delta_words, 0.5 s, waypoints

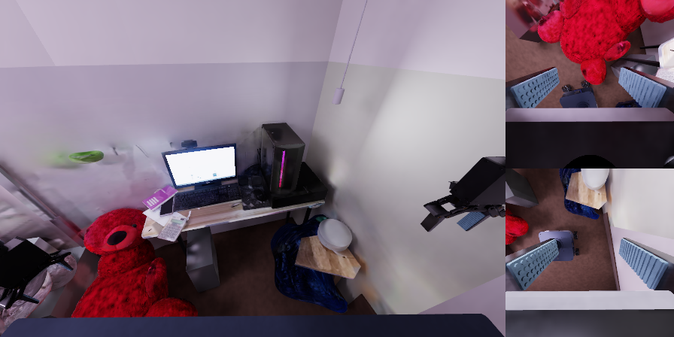R 491 373 247, 2 100 1, 100 -2 1, 84. L -654 633 207, 0 100 0, 24 0 97, 84. Base. Head 0 37. Camera 873, 0 60 80, 100 0 0

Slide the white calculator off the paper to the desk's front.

R right 0 tipaway 0 L right 0 B526501485
